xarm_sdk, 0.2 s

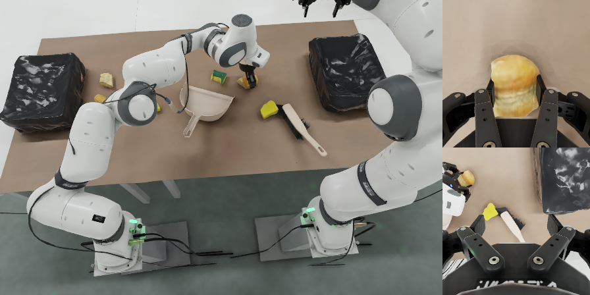R 544 -350 372, -5 -5 -100, -16 -99 6, 88. L 580 -167 11, 2 -18 -98, -99 -15 1, 50. Camera -167 13 974, 41 -2 -91, -7 -100 0
right.set_servo_cartesian([544.4, -350.2, 371.7, 176.7, 2.4, -9.3])
right.set_gripper_position(850)
left.set_servo_cartesian([579.8, -166.6, 11.3, 179.5, -10.6, -81.5])
left.set_gripper_position(481)

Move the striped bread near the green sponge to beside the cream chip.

left.set_servo_cartesian([576.0, -162.8, 38.7, 179.6, -10.0, -81.1])
left.set_gripper_position(91)
